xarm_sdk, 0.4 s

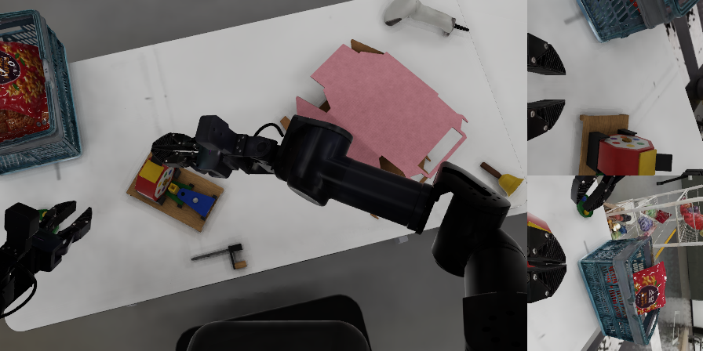R 488 115 178, 40 81 -42, 90 -44 -1, 0. L 428 320 88, 56 -44 -70, -60 -80 2, 29. Camera 140 -7 1170, 24 -6 -97, -25 -97 0
right.set_servo_cartesian([488.4, 114.8, 177.9, -179.2, -64.9, 62.9])
right.set_gripper_position(0)
left.set_servo_cartesian([428.4, 320.2, 88.0, 178.3, -45.4, -35.5])
left.set_gripper_position(256)

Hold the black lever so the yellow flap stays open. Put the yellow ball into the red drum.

right.set_servo_cartesian([489.2, 114.8, 178.1, -179.5, -64.9, 63.1])
left.set_servo_cartesian([444.0, 377.2, 81.4, 178.8, -26.4, -33.4])
